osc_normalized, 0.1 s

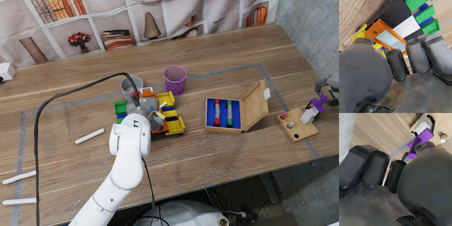R 423 -564 154, 7 0 -100, -100 -5 -7, 12, tips -31 -159 224, -28 -178 225, -10 -145 131, 11 -149 125, 27 -153 115. L 498 2 148, 6 -18 -98, 100 4 5, 32, tips -29 144 235, -28 184 235, -4 146 139, 19 148 135, 33 153 123. Camera 48 86 875, 53 -15 -83, -27 -96 0

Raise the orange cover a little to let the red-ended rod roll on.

[0.000, -0.003, -0.047, 0.002, 0.003, 0.001, 1.00, 0.000, 0.000, 0.000, 0.000, 0.000, 0.000, 0.000, 0.000, 0.000, 0.000, 0.000, 0.000, 0.000, 0.000, 0.000, 0.000, 0.000, 0.000, 0.000, 0.000, 0.000, 0.28, 0.000, 0.000, 0.000, 0.000, 0.000, 0.000, 0.000, 0.000, 0.000, 0.000, 0.000, 0.000, 0.000, 0.000, 0.000]
